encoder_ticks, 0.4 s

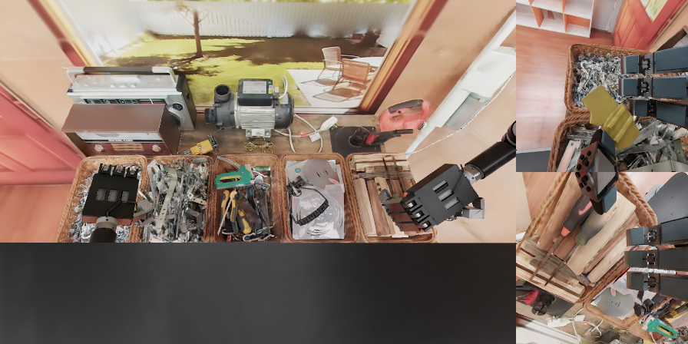R joints 95 -23 -91 -79 -53 -112 58, 274 -453 169, 42 -7 -90, -6 -100 5, 44, tips -113 -63 132, -110 -112 131, -86 -132 133, -63 -152 126. L joints -49 -60 -52 120 -91 77 -70, 272 367 166, -25 33 -91, 71 70 7, 34, tips -111 63 133, -114 119 130, -77 122 129, -55 141 122. Torso joints 109. Base. Head 0 63. Camera 42 0 864, 45 -1 -89, 0 -100 1
3129,1783,1016,1152,1450,775,2708,44,-113,-63,132,-110,-112,131,-86,-132,133,-63,-152,126,1493,1360,1456,3408,1015,2921,1246,34,-111,63,133,-114,119,130,-77,122,129,-55,141,122,109,0,0,2048,2048,2765

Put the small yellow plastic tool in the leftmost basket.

3128,1783,1016,1152,1450,775,2708,44,-113,-64,132,-110,-112,131,-86,-132,133,-63,-152,126,1680,1512,1293,3396,1035,2906,1015,32,-111,63,133,-114,119,130,-77,122,129,-55,141,121,109,0,0,2048,2048,2765
